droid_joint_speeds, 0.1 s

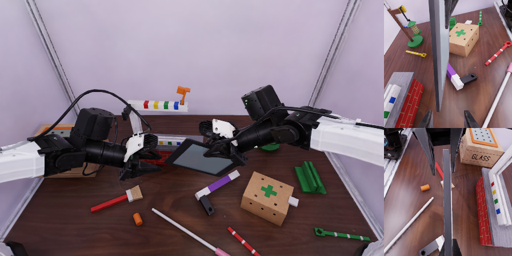R joints 43 87 72 -27 -32 -41, 248 -51 241, 12 82 -56, 97 2 23, 4. L joints -40 76 52 -11 32 37, 237 87 213, 20 -86 -48, -96 -8 -26, 33. Camera -158 -20 663, 77 2 -64, 2 -100 -1

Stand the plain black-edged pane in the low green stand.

[-0.16, -0.17, -0.09, -0.07, 0.11, 0.19, 1.00, 0.00, -0.01, -0.01, 0.00, 0.00, 0.00, 0.64]
